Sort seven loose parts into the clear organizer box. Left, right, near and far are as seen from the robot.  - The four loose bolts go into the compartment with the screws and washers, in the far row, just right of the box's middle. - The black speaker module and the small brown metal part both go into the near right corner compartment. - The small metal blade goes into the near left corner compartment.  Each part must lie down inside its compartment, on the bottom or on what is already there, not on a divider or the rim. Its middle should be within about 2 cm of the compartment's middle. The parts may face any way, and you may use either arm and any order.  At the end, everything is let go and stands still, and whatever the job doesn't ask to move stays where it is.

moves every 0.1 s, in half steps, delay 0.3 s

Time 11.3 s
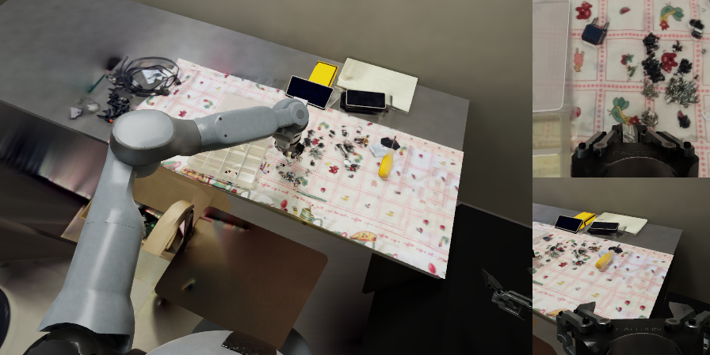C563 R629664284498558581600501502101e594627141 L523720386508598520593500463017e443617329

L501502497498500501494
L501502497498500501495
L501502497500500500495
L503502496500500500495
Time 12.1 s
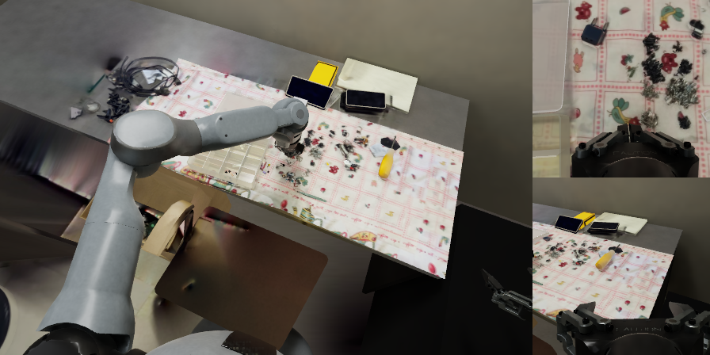C563 R629664284498558581600501502101e594627141 L524721386508598520593500463004e443616329

L499474494
L497444495
L497422493
L503446496
L504484498e496502500
L498504496e498512501
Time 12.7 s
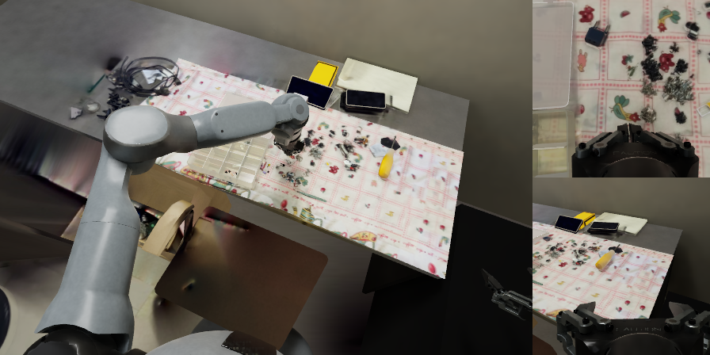C563 R629664284498558581600501502101e594627141 L523711385508598520593500463004e441613329

hold
hold
hold
hold
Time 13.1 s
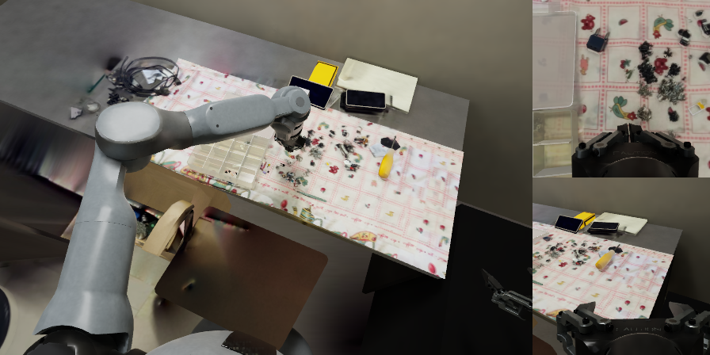C563 R629664284498558581600501502101e594627141 L523709384508598520593500463004e439611329

L486488507501498502500
L472476511502498504500
L459464520504496505500
L452462521504496505500
L444472523505496506500
L440482523503496507500
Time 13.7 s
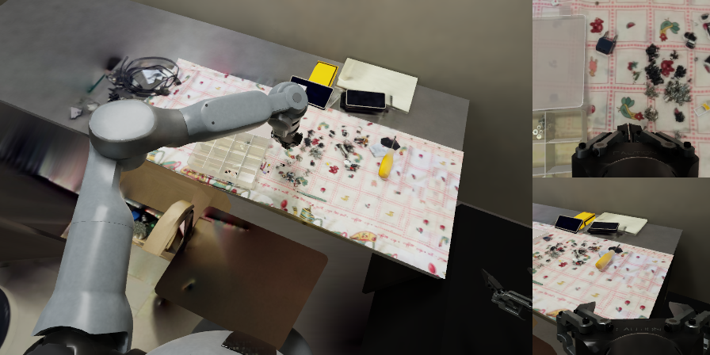C563 R629664284498558581600501502101e594627141 L518705387506597522593502464004e436609329

L438494523503496505500
L435496527505496506500
L433502526503496507500
L438502523503498505500
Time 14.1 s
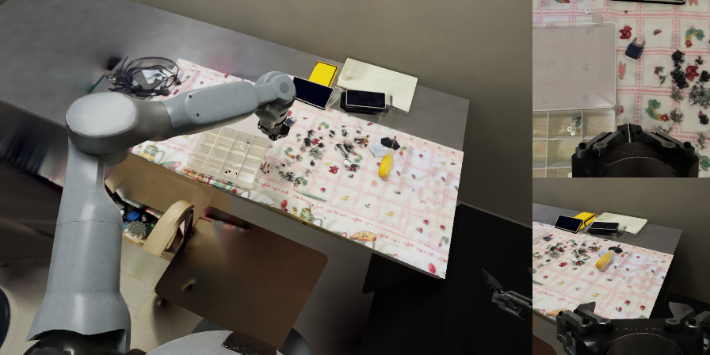C563 R629664284498558581600501502101e594627141 L506700392502597525594507467004e431603328

L435498527505496506500
L433502526503496507500e477488493
L442514523503496505500
L447524524505496506500e480516501
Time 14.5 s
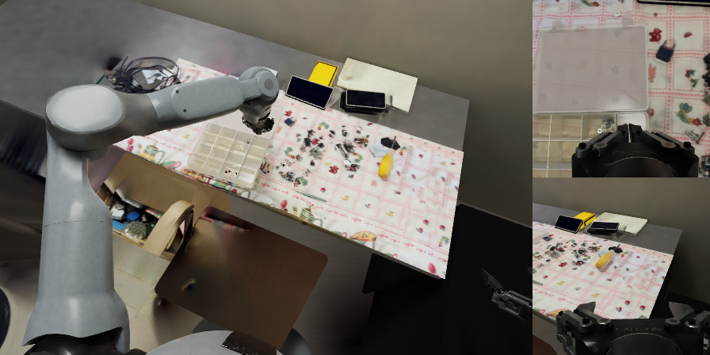C563 R629664284498558581600501502101e594627141 L493700397496596527595512470004e427598327

L466542512502496504500e488530503
L487548502
L501528502
L500526500
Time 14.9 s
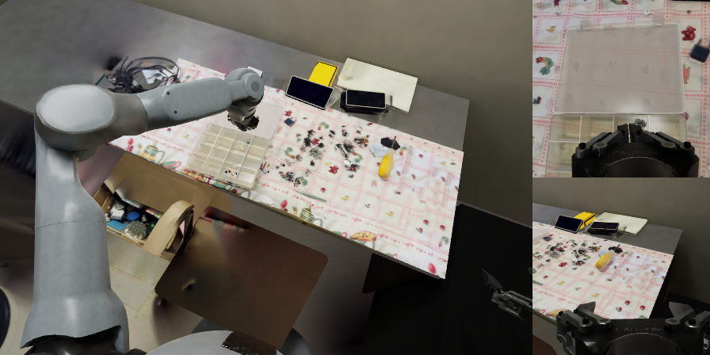C563 R629664284498558581600501502101e594627141 L482705401492595529595516472004e424598326

L501526502
L502530499
L503518501
L501514502
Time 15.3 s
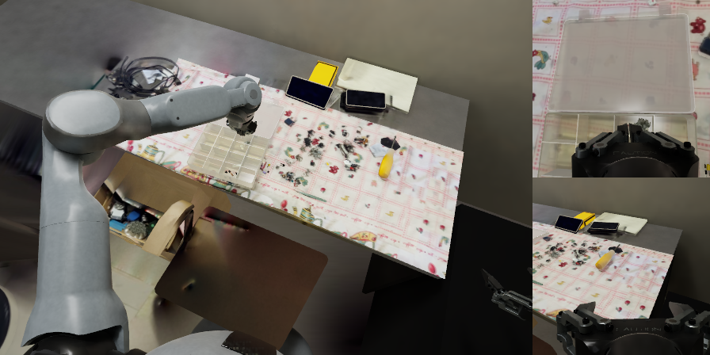C563 R629664284498558581600501502101e594627141 L482711401492595529595516473004e424602327

L501514502
L502518499
L502516499
L500516500e512496501
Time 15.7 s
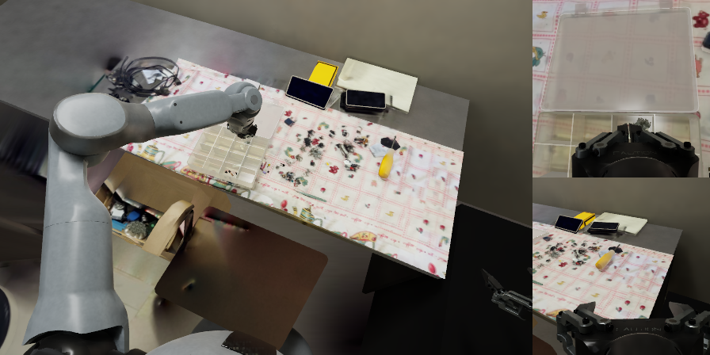C563 R629664284498558581600501502101e594627141 L482715401492595529595516473004e425604327

L501516502e514496502
L501508502
hold
hold
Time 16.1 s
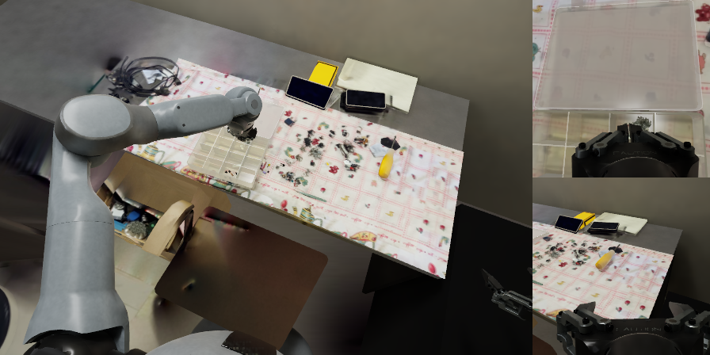C563 R629664284498558581600501502101e594627141 L482718401492595529595516473004e426605328

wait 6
L500498500501500502514
L500498500501500502506
L502480499
L500462500
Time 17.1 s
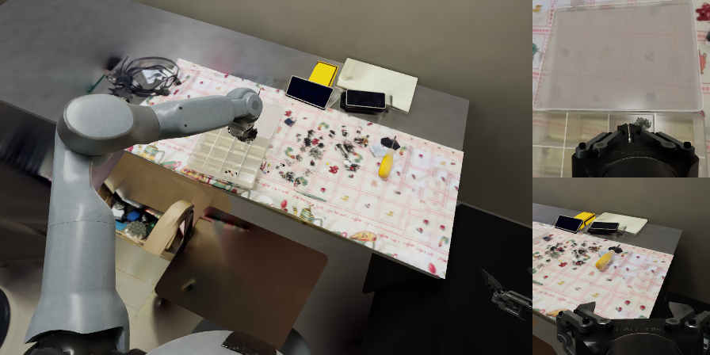C563 R629664284498558581600501502101e594627141 L482718401492595529595517473007e427604328

L501440502
L498432501501498497500
L513430494502488495511
L524438486504480494511
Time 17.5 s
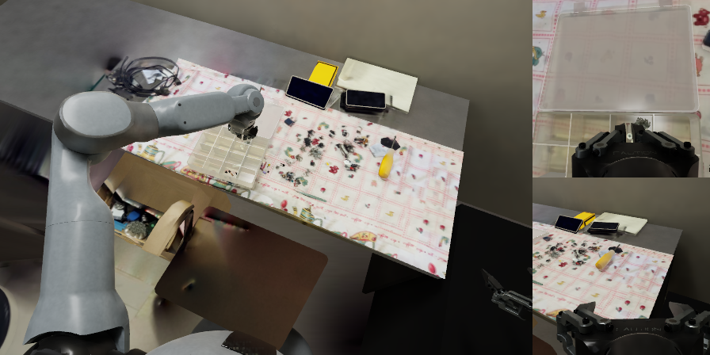C563 R629664284498558581600501502101e594627141 L482712401491595529595517473010e427601327

L546462476504478494508
L559482467504478494500
L566494461502480495500e512546512
L567500459502480495500e512560512
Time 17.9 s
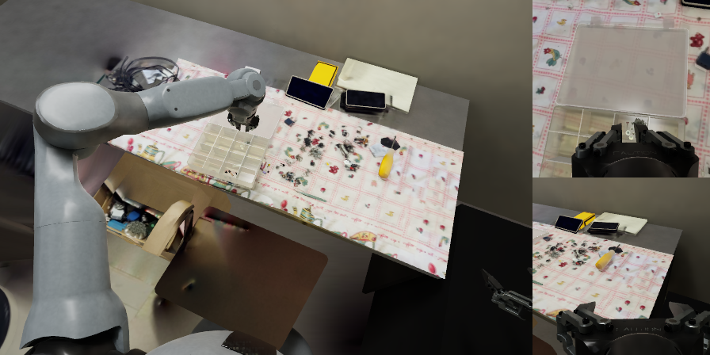C563 R629664284498558581600501502101e594627141 L486700399491595531598514487020e426597326

L568500461503478492500
L568498462503478492500
L565498464504478494500e534538506
L566502461503480492500
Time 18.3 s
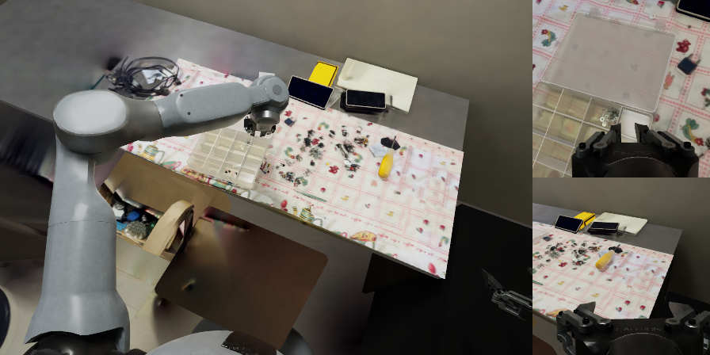C563 R629664284498558581600501502101e594627141 L499700392489594531599510504020e430604328

L564504462503480492500
L559508465502478495500
L536508478501488497500e525546501
L523518489501490497500e513556500
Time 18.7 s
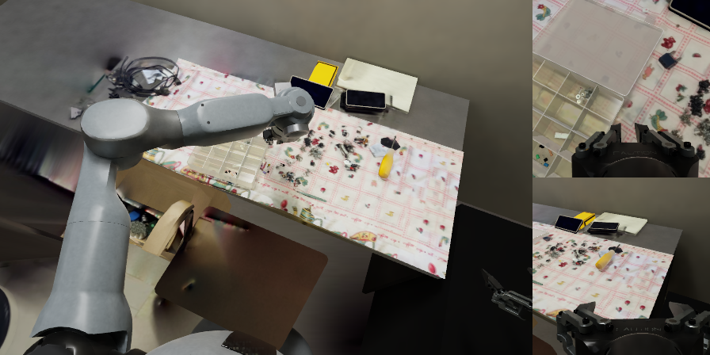C563 R629664284498558581600501502101e594627141 L512700384489594532598505521020e438611329

L521530488500484496500
L523528484500486496500
L517514489501492497500
L510514497
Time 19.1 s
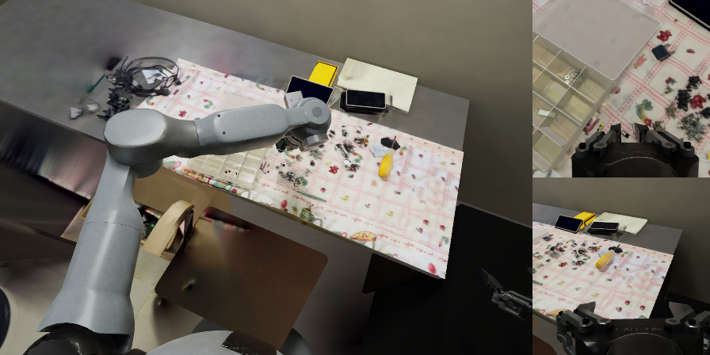C563 R629664284498558581600501502101e594627141 L519705380487594532595502531020e443617329

L508516498502498499500e505524497
L507518497500496500500e504526498
L506514495
L507510497501498497500
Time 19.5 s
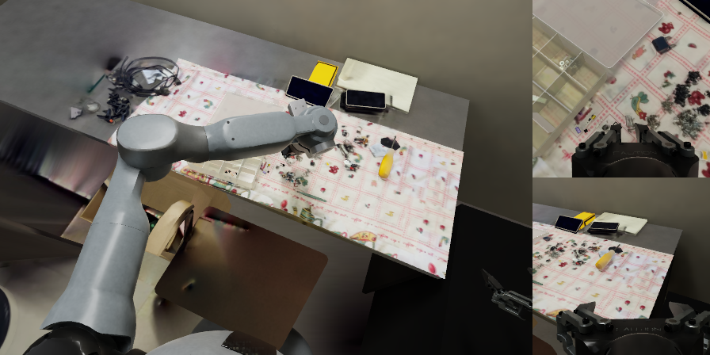C563 R629664284498558581600501502101e594627141 L521708379487594532594501535020e446621329

L504512498
L505512496500498500500
L502508499
L502504499
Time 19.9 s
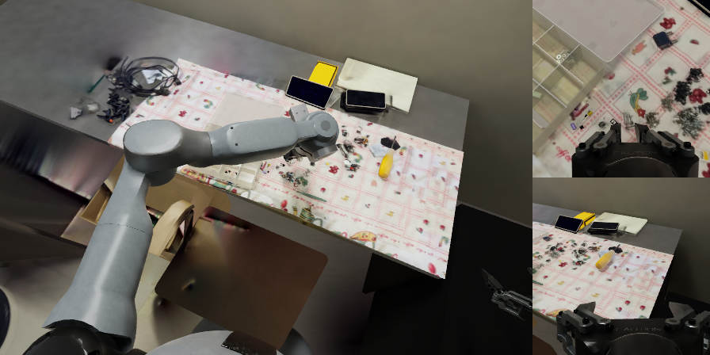C563 R629664284498558581600501502101e594627141 L523711378487594532593500536020e448624328

hold
hold
hold
L494512510494496496500
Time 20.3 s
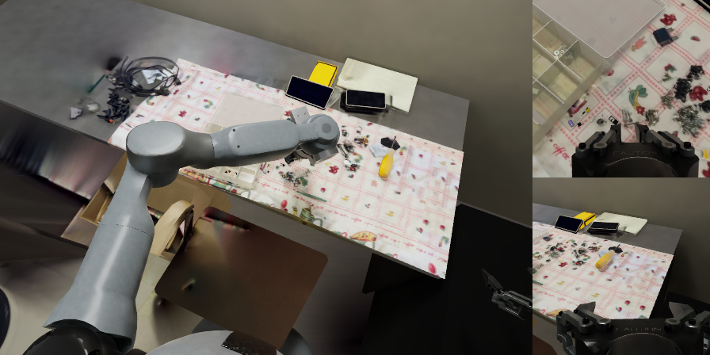C563 R629664284498558581600501502101e594627141 L523712378487594532593500537020e448625328

L489526519486494494500
L486530522488494494500
L488526521494494496500
L494524512
L497518508e503522496
L503510501e503520496
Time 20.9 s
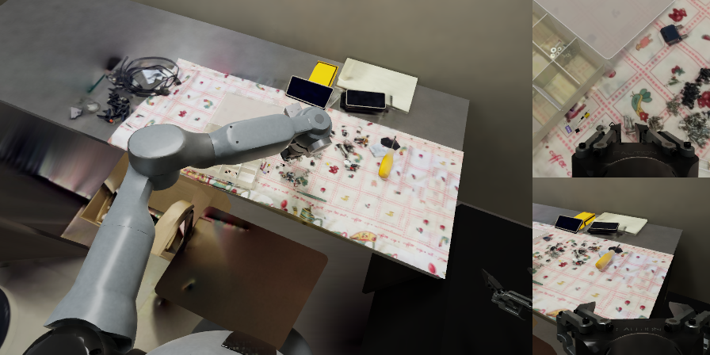C563 R629664284498558581600501502101e594627141 L521718381489596524592500540020e448628328

L504506498
L502504499499500498495
L501504497500500500495
L501504497498500501492
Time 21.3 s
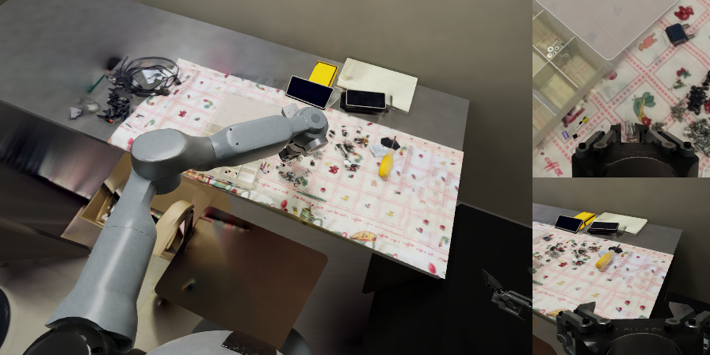C563 R629664284498558581600501502101e594627141 L521720382489596524591500541020e448631327

L501504497498500501492
L501502497499500498494
L501502497499500498495
L501502497500500500495
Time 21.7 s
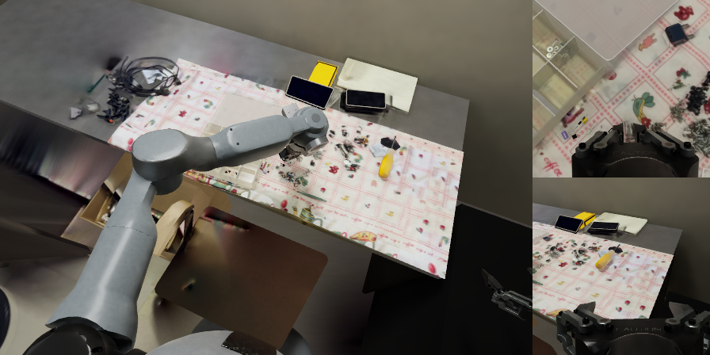C563 R629664284498558581600501502101e594627141 L521720383489596524591500541011e448631327

L501502497500500500495
L501502497500500500495
L501502497498502501506
L502488495
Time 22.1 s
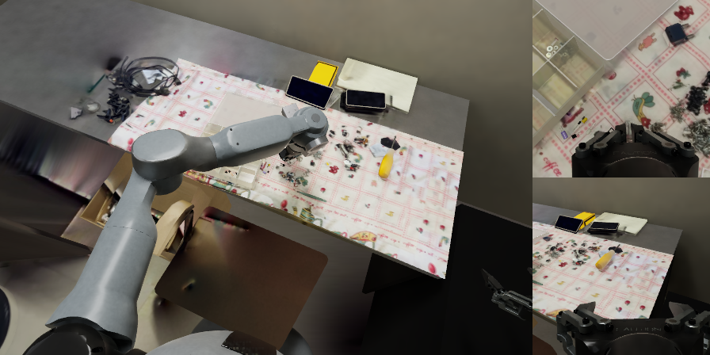C563 R629664284498558581600501502101e594627141 L521721382489596524591500541009e448631327

L504474494
L505442493
L505420493
L505446497
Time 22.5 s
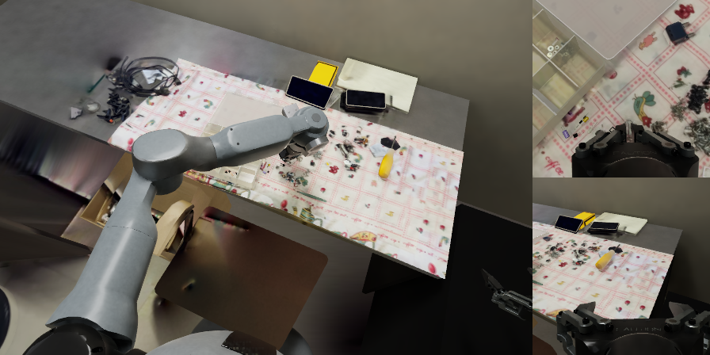C563 R629664284498558581600501502101e594627141 L521719381489597523592501540009e448630327

L504484498
L496502497
hold
hold
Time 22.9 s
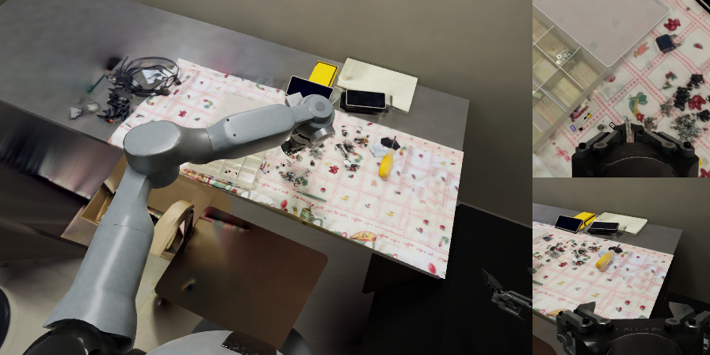C563 R629664284498558581600501502101e594627141 L522709381489597524592500540009e447626328

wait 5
L488488508500508500500
L476476514500516500500
L462464523502522499500
L459462525501526497500
L453468527501528497500
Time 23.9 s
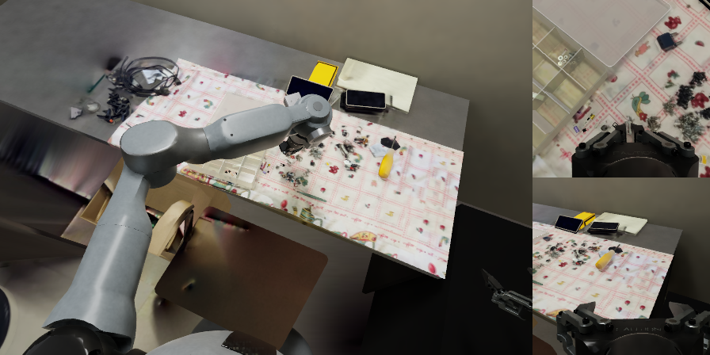C563 R629664284498558581600501502101e594627141 L519707382490597524594501535009e443625328

L451476528502528499500
L447486528500528500500
L448494530500530500500
L442498532502528499500
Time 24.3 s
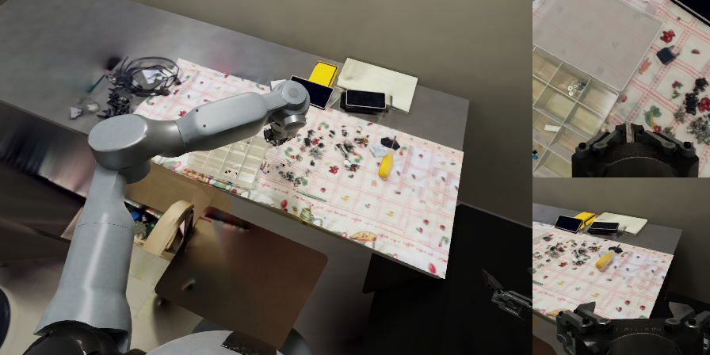C563 R629664284498558581600501502101e594627141 L509701387496597525599500515009e431621328

L443498530502528499500
L443496530500528500500e453474490
L443498530500528500500e457470490
L444508532500526500500
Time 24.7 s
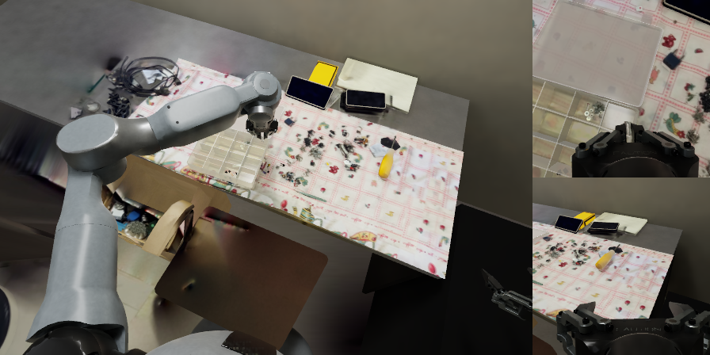C563 R629664284498558581600501502101e594627141 L497701393502597526600500493009e420618327

L444522527500524500500
L453532523502520504500e533390495
L459546516501512506500e522462500
L480532505500504504500
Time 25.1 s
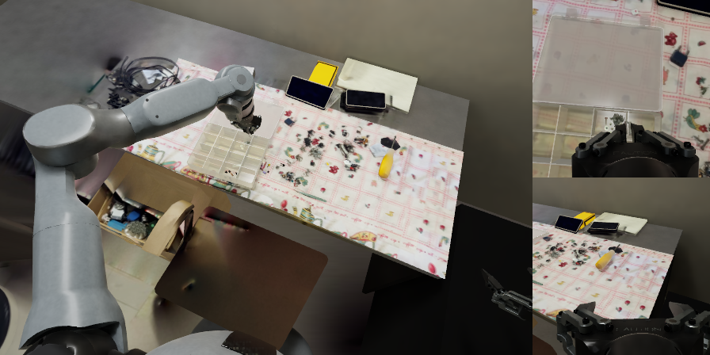C563 R629664284498558581600501502101e594627141 L490702398510596525596497474009e415607325

L503524501
L505524502
L504528498
L503514501e514492502
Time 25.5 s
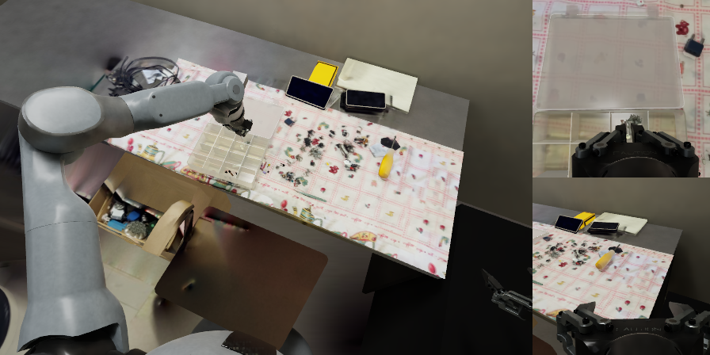C563 R629664284498558581600501502101e594627141 L484709400508597525595500469009e419598325

L503510501e517488503
L502508504
L502512504
L503514501
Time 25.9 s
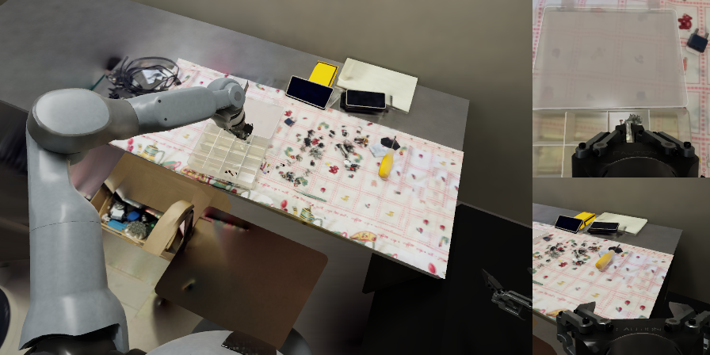C563 R629664284498558581600501502101e594627141 L484714400508597524595500469009e420599326

L503514501
L503514501
L503508501
L503502501e512492501
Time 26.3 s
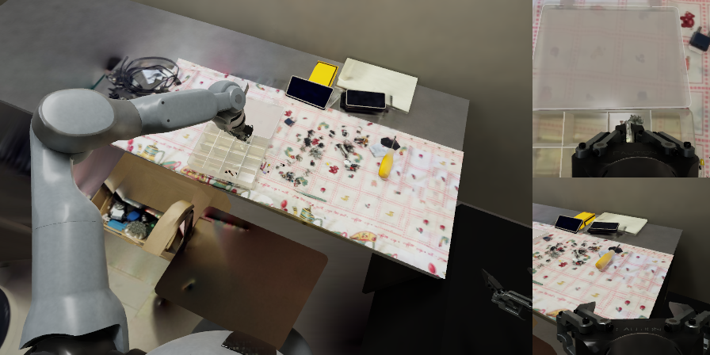C563 R629664284498558581600501502101e594627141 L484716400508597524595500469009e421599326

L505498502e512490501
L504496503
L504496503
L504496503
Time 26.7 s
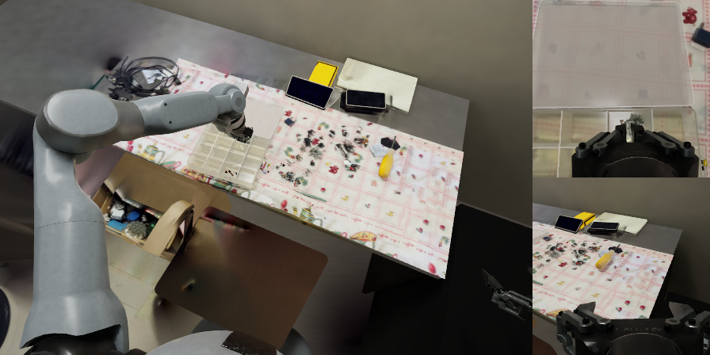C563 R629664284498558581600501502101e594627141 L484718399508597524595500469009e422600326

L504496503
L504498503
hold
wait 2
L500498500500502500514
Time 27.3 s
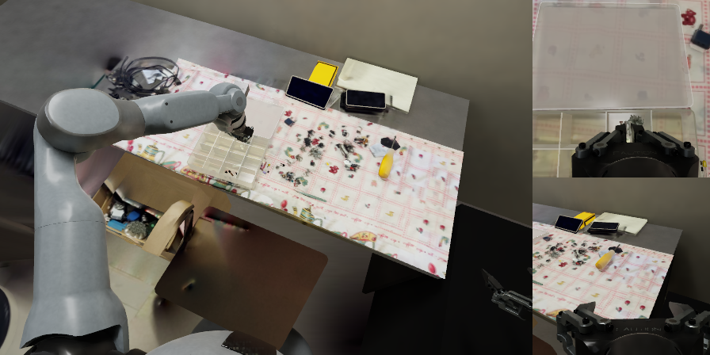C563 R629664284498558581600501502101e594627141 L484717400508597524595500469009e423599326

L500498500500502500506
L500482500
L500466500
L501446502
L497438499500502500500
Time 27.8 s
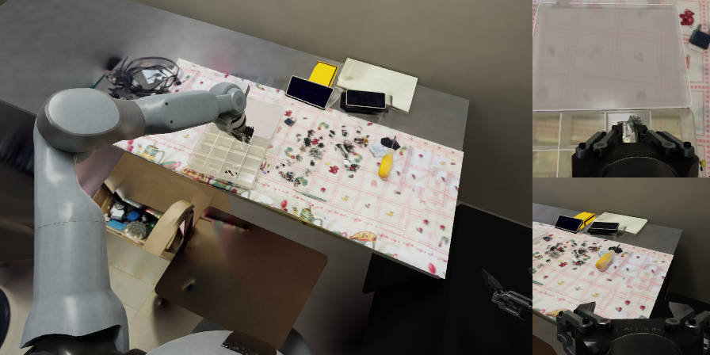C563 R629664284498558581600501502101e594627141 L484716400508597524595500468016e422598326

L511438495500512500500
L522444485498522501500e565396478
L534464474500526504500
L537484471501524506500
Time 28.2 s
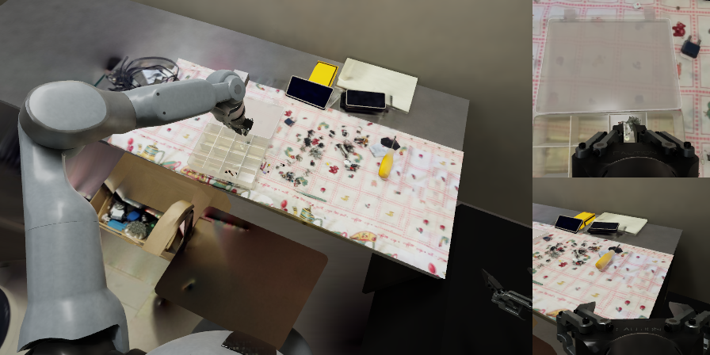C563 R629664284498558581600501502101e594627141 L485704400510597524594499465015e424590324

L548502461496524502500
L555500462498526501500
L551502464499526503500
L555504462498526501500e546484493
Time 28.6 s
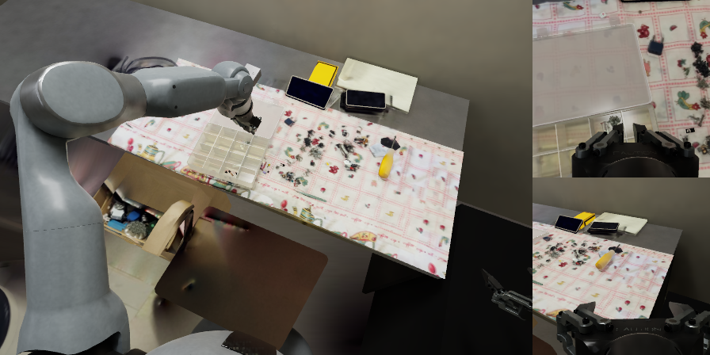C563 R629664284498558581600501502101e594627141 L495699394513597521585500448015e435578321

L558500463499526503500
L552500466499524503500
L553508463498524501500
L553514463498524501500e545500496
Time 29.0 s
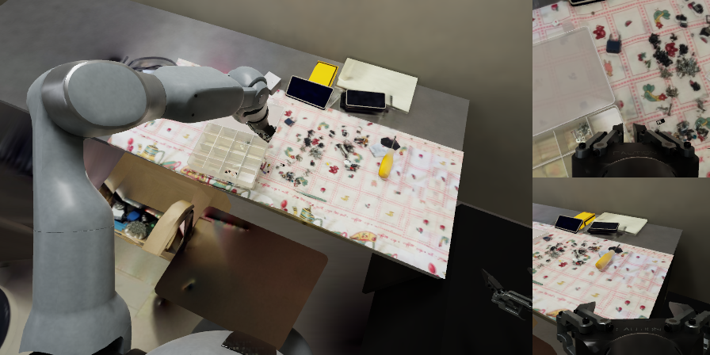C563 R629664284498558581600501502101e594627141 L506699387516597518574501433015e443575320

L533512475498514501500e539496494
L521518488499512503500
L518526491500514500500
L522530485498516501500
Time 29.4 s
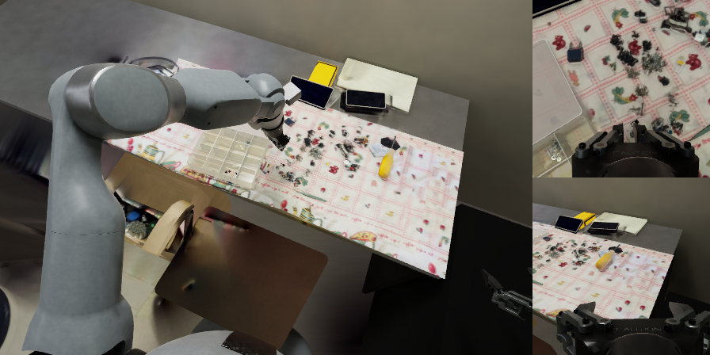C563 R629664284498558581600501502101e594627141 L516701380518597514563500422015e450575319

L514520489498510501500
L513514496
L509516496500502500500e515506499
L508518494e517506498
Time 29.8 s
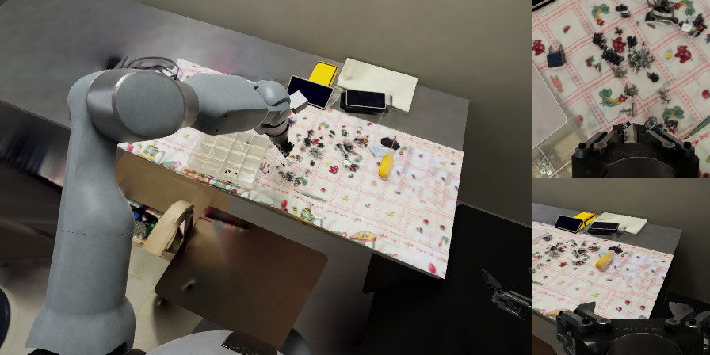C563 R629664284498558581600501502101e594627141 L519706378518598512555500417015e454577320

L505516496500504500500
L504514498
L504514498
L505514497
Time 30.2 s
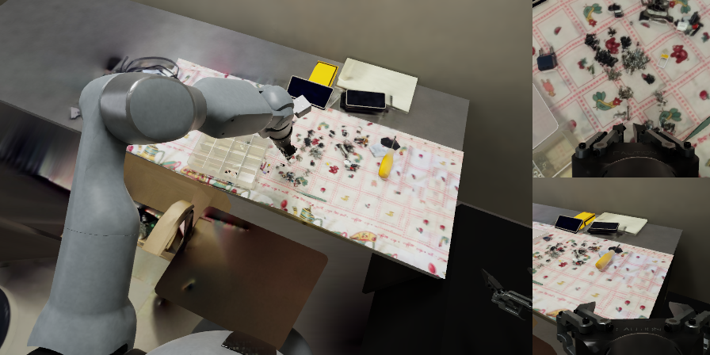C563 R629664284498558581600501502101e594627141 L521709377519598512554500416015e457579320

L503510496
L502504499
hold
hold
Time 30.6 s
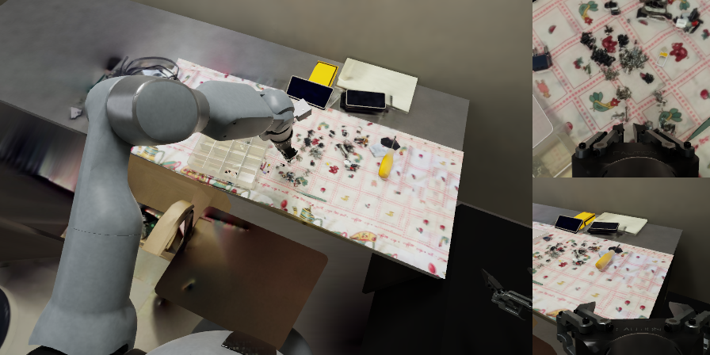C563 R629664284498558581600501502101e594627141 L522711377519598512553500415015e457580321

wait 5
L506516504
L513530509
L514534506500498500500
L513528509
L508522507
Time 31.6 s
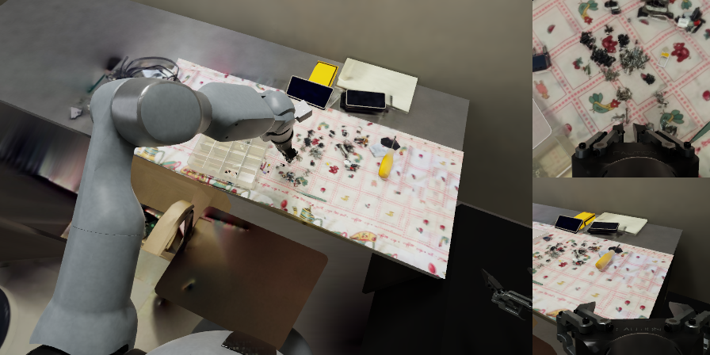C563 R629664284498558581600501502101e594627141 L523715377518598511553500416015e459583321

L506518504
L504510503
L503508501
L500504500500500500495e491510504
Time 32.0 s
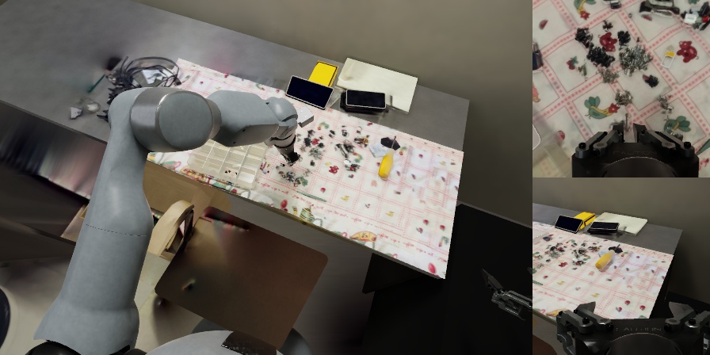C563 R629664284498558581600501502101e594627141 L524720379518598512554500416015e461587322

L499504498500500500495e491508504
L498504496497498499494
L498504496498498501495
L498502496498500501495
